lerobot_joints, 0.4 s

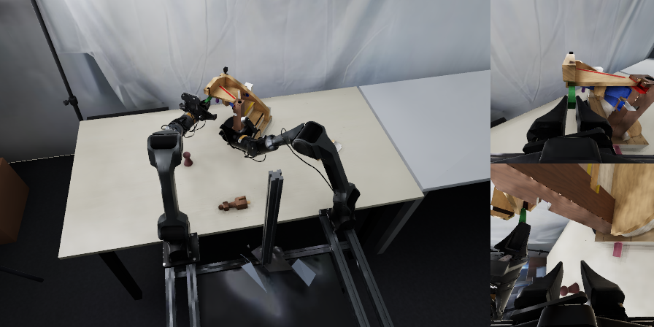R joints 47 121 -68 35 -24 45, 417 67 117, 78 45 -43, -14 -54 -83, 30. L joints -7 116 -70 48 -38 -37, 533 124 200, 79 -57 -20, -59 -81 1, 11. Camera -560 166 1146, 62 -12 -78, -18 -98 0
{"right_j1.pos": 46.8, "right_j2.pos": 120.6, "right_j3.pos": -67.7, "right_j4.pos": 34.7, "right_j5.pos": -24.4, "right_j6.pos": 44.8, "right_grip.pos": 31, "left_j1.pos": -7.3, "left_j2.pos": 115.9, "left_j3.pos": -69.7, "left_j4.pos": 48.5, "left_j5.pos": -38.5, "left_j6.pos": -37.1, "left_grip.pos": 12}

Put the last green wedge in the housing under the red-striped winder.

{"right_j1.pos": 46.8, "right_j2.pos": 120.6, "right_j3.pos": -67.7, "right_j4.pos": 34.7, "right_j5.pos": -24.4, "right_j6.pos": 44.8, "right_grip.pos": 31, "left_j1.pos": -7.4, "left_j2.pos": 116.3, "left_j3.pos": -70.5, "left_j4.pos": 49.2, "left_j5.pos": -38.2, "left_j6.pos": -37.6, "left_grip.pos": 0}
